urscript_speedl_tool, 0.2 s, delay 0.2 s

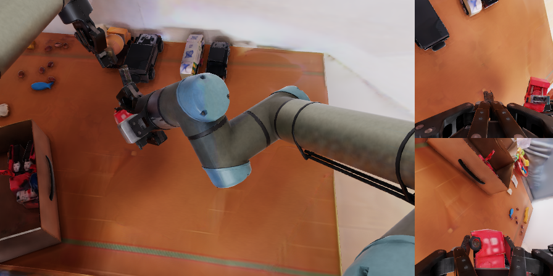R -214 651 460, -62 69 37, -44 -70 56, 55. L -288 635 624, 31 87 -37, 66 -48 -57, 0. Camera 856, -5 85 53, 100 5 0

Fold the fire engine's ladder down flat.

speedl(in_tool([0.000, 0.000, 0.000, 0.00, 0.00, 0.00]), a=5) # right
rq_move(214) # right
speedl(in_tool([-0.038, 0.100, 0.006, -0.28, 0.02, 0.18]), a=5) # left
rq_move(255) # left
